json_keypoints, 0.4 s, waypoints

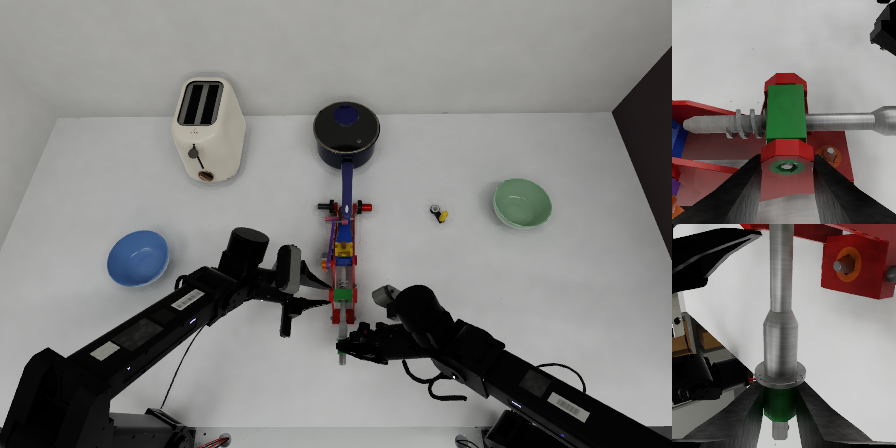R 159 -10 93, 1 82 -57, -2 -57 -82, 18. L 256 26 92, -3 -88 -47, -100 3 0, 26. Camera 56 -1 805, 44 1 -90, 0 -100 -1
{"right": {"points": [157.7, -108.4, 161.4, 159.4, 1.1, 108.9, 158.5, -20.5, 77.6]}, "left": {"points": [259.2, 131.2, 148.6, 233.2, 26.2, 91.9, 279.0, 24.8, 91.8]}}

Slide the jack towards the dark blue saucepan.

{"right": {"points": [171.3, -115.1, 149.3, 173.1, -4.6, 101.3, 172.8, -14.1, 83.7]}, "left": {"points": [259.2, 131.2, 148.6, 246.1, 25.8, 91.9, 266.1, 25.2, 91.9]}}
